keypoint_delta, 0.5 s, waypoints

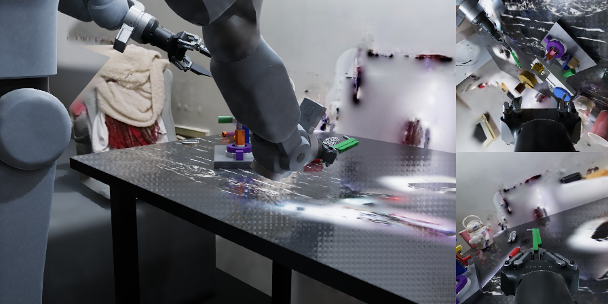R 229 236 1089, 50 22 84, 75 39 -54, 11. L -35 66 1281, 87 48 2, -35 61 71, 66. Camera 304, 0 22 98, 100 0 0

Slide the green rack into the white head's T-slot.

R461471477437475519413483544 L500500500499503503502497497
